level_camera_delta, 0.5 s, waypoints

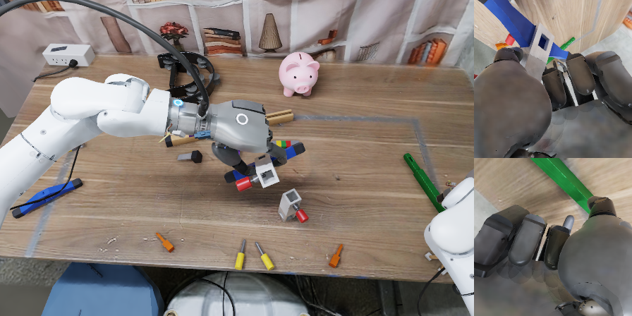R 522 724 340, 0 100 2, -94 1 -34, 30, tips -38 -145 234, -37 -184 234, -9 -140 134, 11 -142 126, 27 -153 114. L 54 548 327, 32 95 5, 91 -32 27, 31, tips -40 149 227, -40 189 228, -13 148 138, 9 151 137, 24 157 119. Camera 786, 0 85 53, 100 0 0

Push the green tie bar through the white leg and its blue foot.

R506506502499505501503t500500500i500500500 L500500500500500500469t500500500
